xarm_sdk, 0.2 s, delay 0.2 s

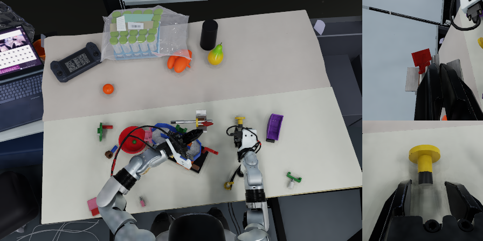R 408 -199 20, 90 0 -44, 0 -100 0, 36. L 345 -25 182, 47 -88 0, -18 -10 -98, 3. Camera 64 33 1021, 36 0 -93, -1 -100 -1
right.set_servo_cartesian([407.7, -199.0, 20.5, -179.8, -64.0, -0.4])
right.set_gripper_position(376)
left.set_servo_cartesian([344.5, -24.6, 182.1, -89.8, -11.8, -152.2])
left.set_gripper_position(35)

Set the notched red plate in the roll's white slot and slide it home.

right.set_servo_cartesian([419.3, -196.5, 11.7, -180.6, -64.2, 0.8])
right.set_gripper_position(367)
left.set_servo_cartesian([344.7, -24.4, 181.9, -89.8, -11.9, -152.2])
left.set_gripper_position(0)
